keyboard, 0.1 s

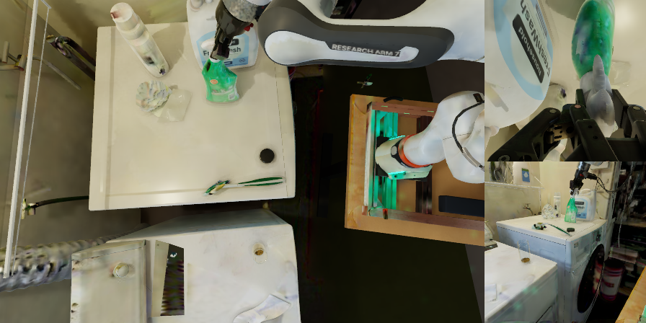R -70 532 389, -41 91 4, -12 0 -99, 32. Camera 836, 0 99 17, 100 0 0

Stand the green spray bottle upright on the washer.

> x32
